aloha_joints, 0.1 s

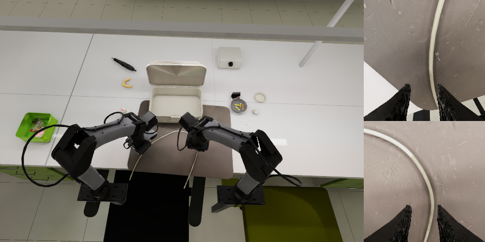R joints 45 95 60 -51 2 56, 211 -107 51, 7 1 -100, -20 -98 -2, 33. L joints -38 94 55 -57 0 -2, 191 162 41, -8 7 -99, -59 -81 -1, 34. Camera -145 -26 971, 47 -1 -88, 2 -100 2
[-0.660, 1.641, 0.965, -0.997, -0.005, -0.041, 0.36, 0.790, 1.667, 1.041, -0.882, 0.038, 0.973, 0.35]

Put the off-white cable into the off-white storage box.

[-0.674, 1.632, 0.983, -0.931, -0.011, -0.072, 0.36, 0.806, 1.651, 1.004, -0.930, 0.000, 0.997, 0.36]
